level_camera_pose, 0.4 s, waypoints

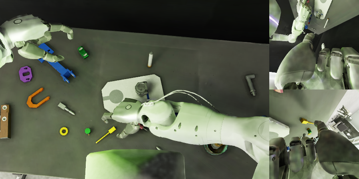R -71 997 153, -35 90 -27, 62 1 -79, 53, tips -55 -59 202, -55 -124 201, -29 -73 101, -9 -77 96, 10 -85 87. L -201 720 338, 57 82 -6, 34 -17 92, 52, tips -50 67 198, -50 129 198, -23 80 98, -2 81 92, 15 86 84. Camera 1053, 0 96 28, 100 0 0
R482749288465590473562501421053t500500500i500500500m500500500r500500500l500500500 L450680335557582494534483592052t500500500i500500500m500500500r500500500l500500500

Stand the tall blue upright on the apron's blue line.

R479751287465590473562501422052t500501500 L450680335557582494534483592051t500499500
